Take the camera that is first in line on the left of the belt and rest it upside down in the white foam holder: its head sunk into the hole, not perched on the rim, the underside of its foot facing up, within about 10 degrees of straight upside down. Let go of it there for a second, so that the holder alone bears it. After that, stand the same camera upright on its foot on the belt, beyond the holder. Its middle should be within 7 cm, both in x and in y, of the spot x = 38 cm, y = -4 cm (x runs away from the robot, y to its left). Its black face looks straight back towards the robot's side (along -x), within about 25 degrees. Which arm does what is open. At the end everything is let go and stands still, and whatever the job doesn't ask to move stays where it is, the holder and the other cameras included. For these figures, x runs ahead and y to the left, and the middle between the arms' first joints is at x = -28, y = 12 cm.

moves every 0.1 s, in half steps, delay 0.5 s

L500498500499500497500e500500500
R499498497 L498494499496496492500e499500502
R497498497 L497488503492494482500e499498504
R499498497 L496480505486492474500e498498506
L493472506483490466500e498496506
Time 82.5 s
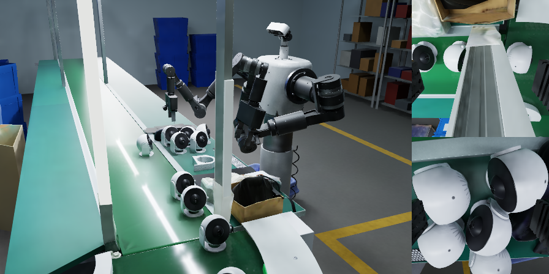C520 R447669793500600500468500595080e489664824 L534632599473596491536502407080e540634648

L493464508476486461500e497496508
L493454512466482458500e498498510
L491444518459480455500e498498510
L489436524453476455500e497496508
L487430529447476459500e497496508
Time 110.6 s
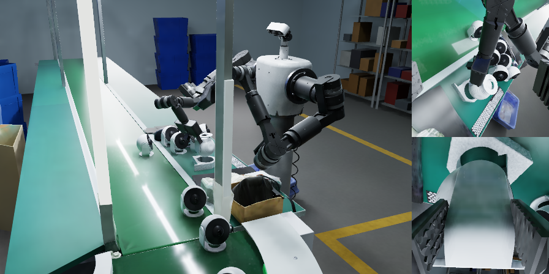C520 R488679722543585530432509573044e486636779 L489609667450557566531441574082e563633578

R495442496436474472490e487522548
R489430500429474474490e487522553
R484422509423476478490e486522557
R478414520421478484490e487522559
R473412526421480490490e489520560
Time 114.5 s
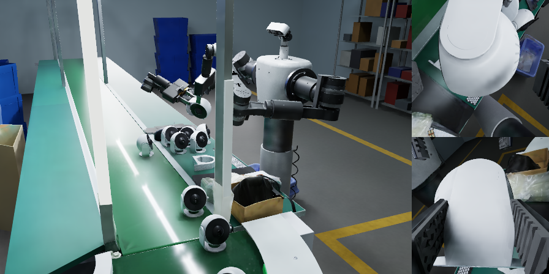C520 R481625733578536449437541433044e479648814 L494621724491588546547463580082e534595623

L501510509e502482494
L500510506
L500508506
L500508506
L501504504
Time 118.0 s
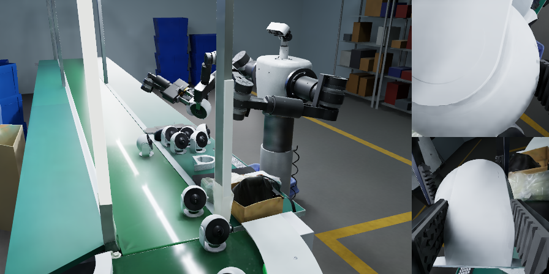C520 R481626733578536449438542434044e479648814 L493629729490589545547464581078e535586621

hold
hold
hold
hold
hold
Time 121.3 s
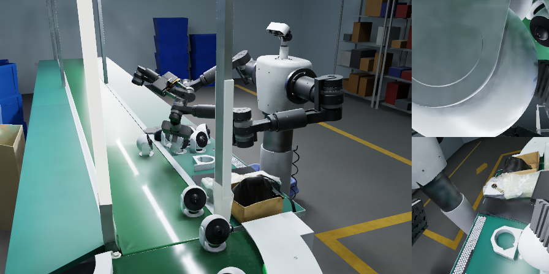C520 R465617744578536448437540433080e472636817 L454679713490556582400494492078e538619620

L493514489502492494490e502506501
hold
hold
hold
hold
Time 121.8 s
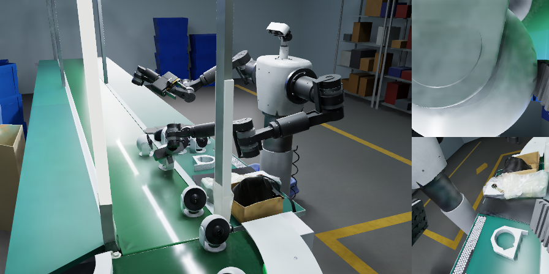C520 R465617744578536448437540433080e472636817 L445693701476553581411522459078e540627620

L500508500
L500516500
L500518500
L501514503e505522517
L501510503e505522515
L502506505
L501508503
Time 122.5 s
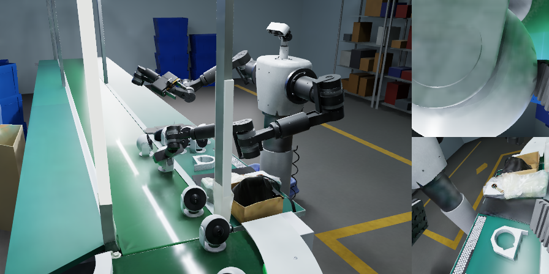C520 R465617744578536448437540433080e472636817 L444696700475553581412522459078e540629621

L500506500
L499504502
L499504502
L501504503
hold
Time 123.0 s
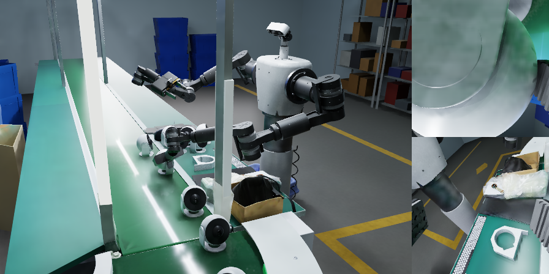C520 R465617744578536448437540433080e472636817 L444698700475553581412522459078e541632623

L500500500500500500514
hold
hold
hold
hold
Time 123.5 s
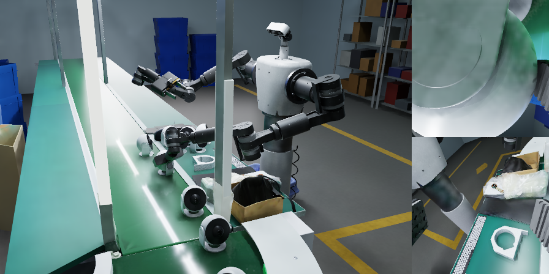C520 R465617744578536448437540433080e472636817 L444699700475553581412522458078e541633624

hold
hold
L502494490
L503490480
L502488482
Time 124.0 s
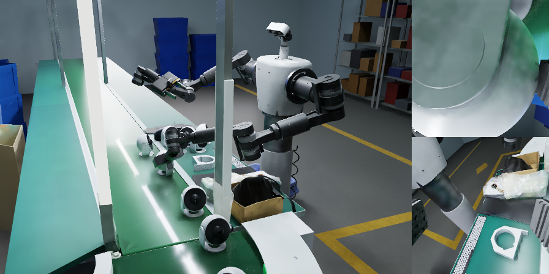C520 R465617744578536448437540433080e472636817 L444699700475553581412522459082e541633623

L504488476
L507484475
L508484473
L506484472
L506484472
L508484473
L508484473
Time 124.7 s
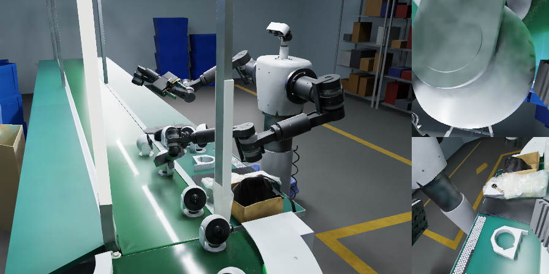C520 R465617744578536448437540433080e472636817 L446696697476552582412523459082e542632617

L506484472
L502490484
L500496494
hold
hold
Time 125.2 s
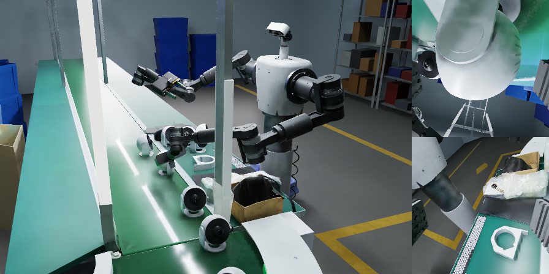C520 R465617744578536448437540433080e472636817 L448692691476552582412523459082e544630609

hold
hold
hold
hold
hold
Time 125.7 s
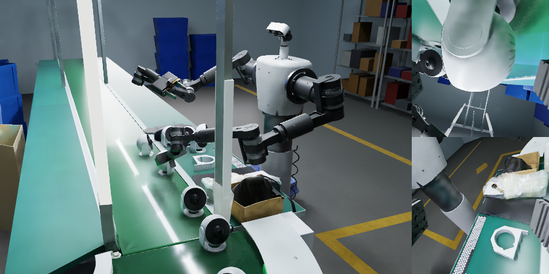C520 R465617744578536448437540433080e472636817 L449691689476552582412523459082e545629606

hold
hold
hold
hold
hold
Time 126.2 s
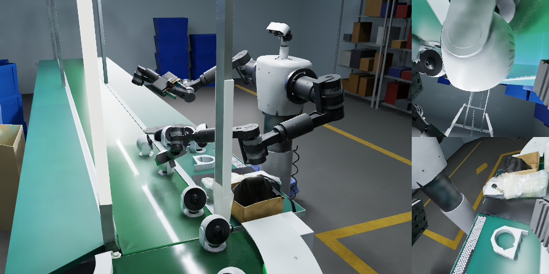C520 R465617744578536448437540433080e472636817 L449691689476552582412523459082e545629606

hold
hold
hold
hold
hold
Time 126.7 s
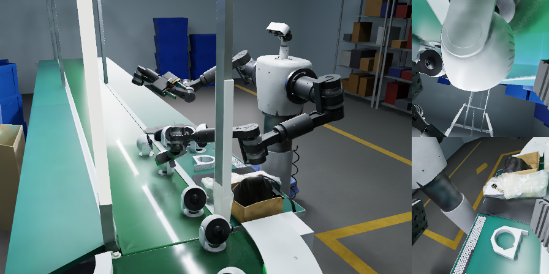C520 R465617744578536448437540433080e472636817 L449691689476552582412523459082e545628606

done
